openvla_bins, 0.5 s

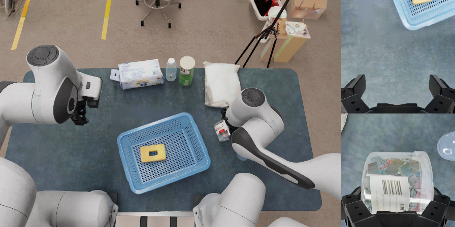R 243 63 1044, -2 35 94, 32 89 -32, 72. L -289 -15 849, -1 35 94, -5 93 -35, 85. Camera 1120, 2 -34 -94

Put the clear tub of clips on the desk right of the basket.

128 135 151 128 128 128 96 128 128 128 128 128 128 255
